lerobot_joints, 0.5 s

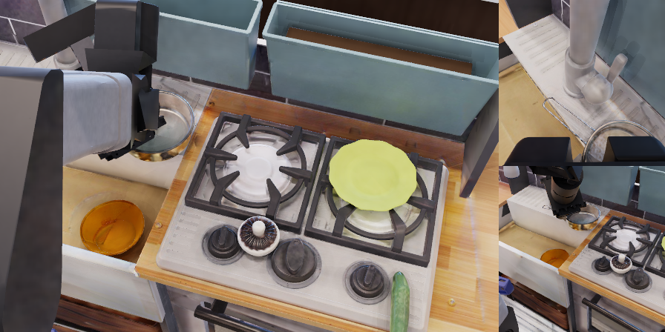R joints 12 97 50 -4 -23 -31, 368 127 39, 48 50 -72, 77 -64 7, 5. Camera -10 -146 628, 54 16 -83, 28 -96 0
{"j1.pos": 12.5, "j2.pos": 97.2, "j3.pos": 50.3, "j4.pos": -4.0, "j5.pos": -22.6, "j6.pos": -31.3, "grip.pos": 7}

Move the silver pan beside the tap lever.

{"j1.pos": 12.5, "j2.pos": 97.2, "j3.pos": 50.3, "j4.pos": -3.9, "j5.pos": -22.3, "j6.pos": -31.3, "grip.pos": 27}
